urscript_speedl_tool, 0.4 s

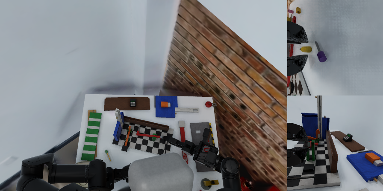R 141 1149 263, -80 40 45, 41 91 -9, 12. L 55 1232 109, 68 71 18, -26 1 97, 26. Camera 1248, 2 91 41, 100 -2 0

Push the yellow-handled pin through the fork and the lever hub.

speedl(in_tool([0.000, 0.000, 0.000, 0.00, 0.00, 0.00]), a=5) # right
rq_move(255) # right
speedl(in_tool([0.001, 0.000, 0.015, 0.00, 0.00, 0.00]), a=5) # left
rq_move(179) # left
